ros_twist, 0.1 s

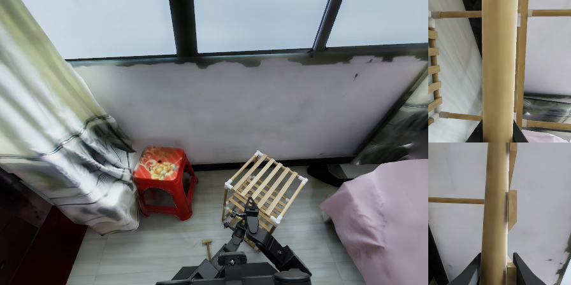R 427 -148 546, 99 -11 -1, 1 0 100, 23. L 430 -147 261, 86 -49 -15, 11 -11 99, 17. Camera -62 58 1528, 69 -2 -73, -5 -100 -1

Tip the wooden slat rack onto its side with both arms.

right_twist: {linear: {x: -0.004, y: 0.007, z: 0.064}, angular: {x: -0.02, y: 0.00, z: 0.02}}
right_gripper: {position: 0.000}
left_twist: {linear: {x: -0.010, y: -0.003, z: 0.049}, angular: {x: -0.04, y: 0.02, z: 0.06}}
left_gripper: {position: 0.000}
